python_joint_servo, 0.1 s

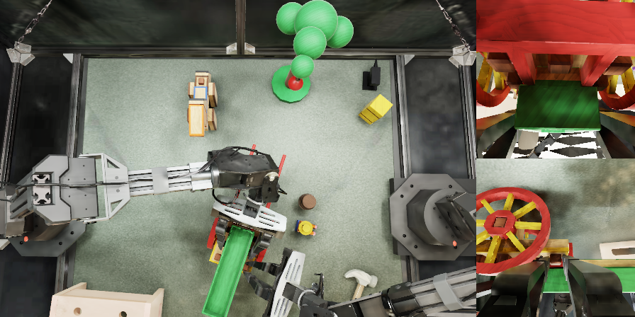R joints 30 10 30 -68 37 -77, -118 -25 101, 23 67 -71, -95 32 -1, 13. L joints 8 40 -22 -40 97 -59, -75 4 117, -71 22 -67, -29 -96 -2, 57. Camera 14 -3 861, 15 1 -99, 1 -100 0
right.servo_j([0.529, 0.178, 0.528, -1.189, 0.647, -1.345])
right.gripper.move(0.013)
left.servo_j([0.146, 0.699, -0.379, -0.702, 1.691, -1.027])
left.gripper.move(0.057)

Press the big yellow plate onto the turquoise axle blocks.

right.servo_j([0.534, 0.180, 0.527, -1.193, 0.647, -1.344])
right.gripper.move(0.000)
left.servo_j([0.150, 0.665, -0.414, -0.711, 1.741, -1.050])
left.gripper.move(0.045)
